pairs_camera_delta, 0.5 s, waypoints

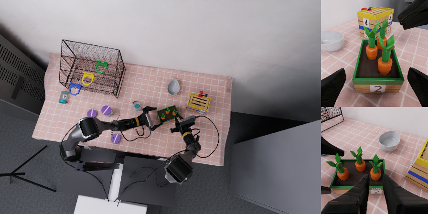R 104 66 1128, -30 -62 73, 94 -33 10, 21. L -15 59 1184, 88 -21 43, 35 90 -28, 99. Camera 1212, 1 -29 -96

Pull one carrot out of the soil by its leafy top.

R: position x=-3 y=-1 z=-2 rotation rx=+0.8 ry=-0.9 rz=+0.0 grip=-1 | L: position x=+0 y=+0 z=+0
